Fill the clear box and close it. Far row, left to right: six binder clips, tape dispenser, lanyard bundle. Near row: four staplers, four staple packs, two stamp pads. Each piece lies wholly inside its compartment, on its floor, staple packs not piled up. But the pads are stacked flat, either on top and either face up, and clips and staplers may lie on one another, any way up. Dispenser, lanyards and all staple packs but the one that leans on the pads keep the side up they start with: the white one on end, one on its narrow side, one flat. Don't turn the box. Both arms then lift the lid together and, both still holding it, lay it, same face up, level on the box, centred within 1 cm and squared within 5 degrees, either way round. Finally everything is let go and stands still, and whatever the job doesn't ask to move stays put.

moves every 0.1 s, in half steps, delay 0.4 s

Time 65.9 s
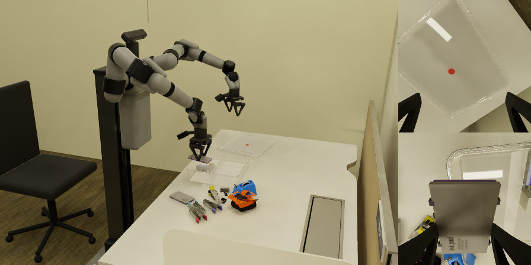C520 R502683667502600494542505591055e445577631 L547667781501600500459500591089e475583813

R514520508502496495490
R511524507502496495490
R508518510503496497490
R508514505
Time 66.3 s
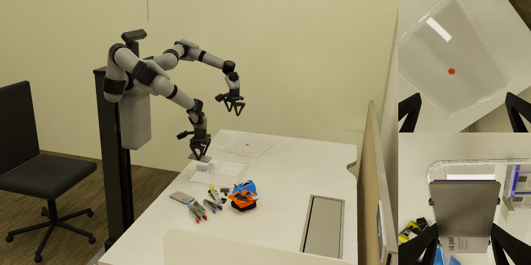C520 R502686674502600497536502593055e448579632 L547667781501600500459500591089e475583813

R509512501
R508512504
R508512504e500516496
R507514502e500516496
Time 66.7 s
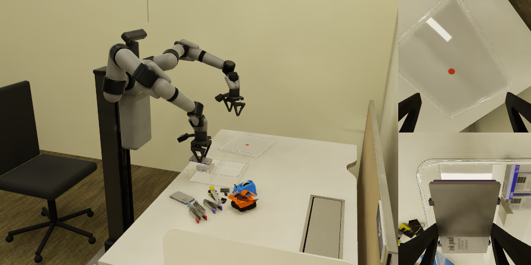C520 R503689674504600499535500594055e449582632 L547667781501600500459500591089e475583813

R507512502
R508506497
R509504497
R508502499
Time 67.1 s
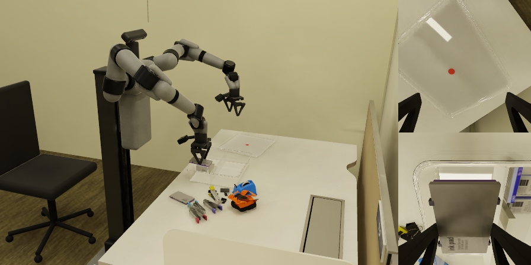C520 R503692675503600499534499594055e449584632 L547667781501600500459500591089e475583813

R508502497
R509502497
R510500498
R506500500
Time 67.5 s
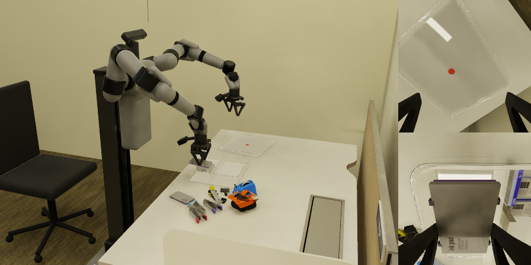C520 R502693675503600499534499594055e449585632 L547667781501600500459500591089e475583813

R503500503
R503500503
hold
hold
hold
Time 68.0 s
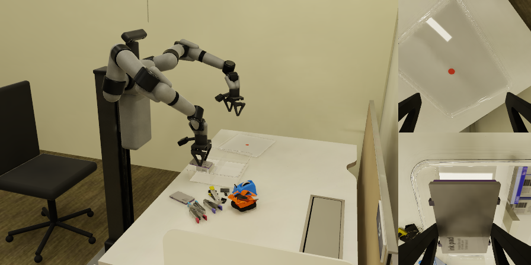C520 R503693674504600498534500594055e449585632 L547667781501600500459500591089e475583813

hold
hold
R500516500
R499532498
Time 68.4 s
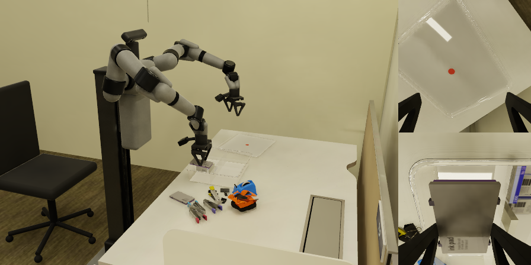C520 R503693674504600499534500594055e450586632 L547667781501600500459500591089e475583813

R497548499
R496554500
R494550502
R492544501
R494532500
R495524498
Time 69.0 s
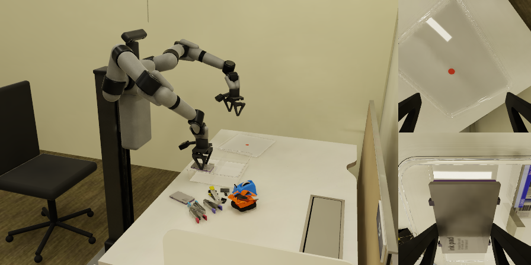C520 R505700674506600499535499594055e451590633 L547667781501600500459500591089e475583813

R496514500500500500514
R495508498500500500506
R495504498
R493504498
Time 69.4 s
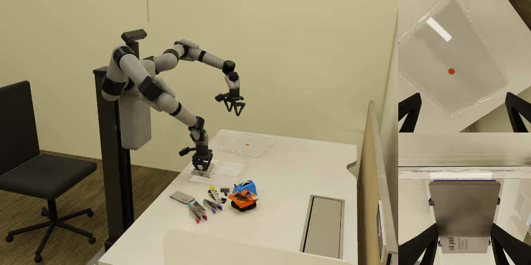C520 R505706674505600499535499594055e453595633 L547667781501600500459500591089e475583813

R492504496
R492504496
R497502497
R498482501
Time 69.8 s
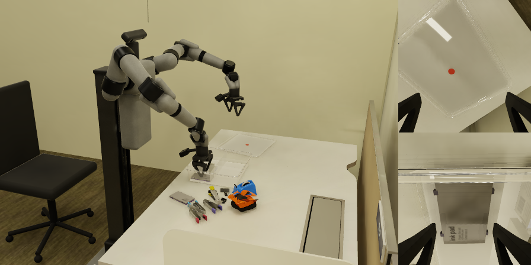C520 R505707675506600500535498594060e453595634 L547667781501600500459500591089e475583813

R498462501
R499438498
R502428493
R497430491499504503500
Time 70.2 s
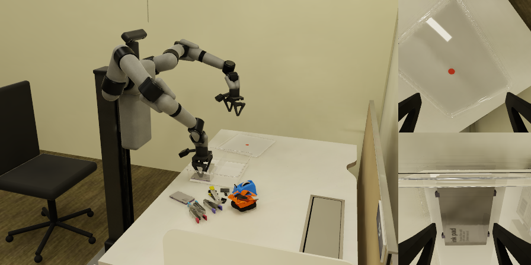C520 R504707675506600499534499594060e453594633 L547667781501600500459500591089e475583813

R498436488501506504500
R492450477501508504514
R488460466501510504514
R476476453502510506509
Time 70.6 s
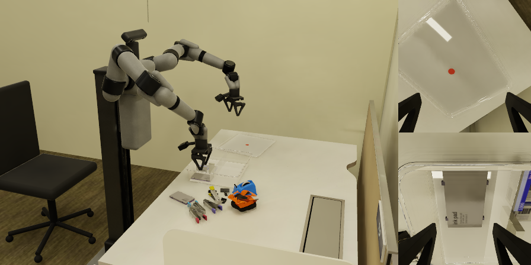C520 R504695675506600499535499594060e450587632 L547667781501600500459500591089e475583813

R473486444502512506500
R470492436504514505500
R466496436505514507500
R462498433505514507500
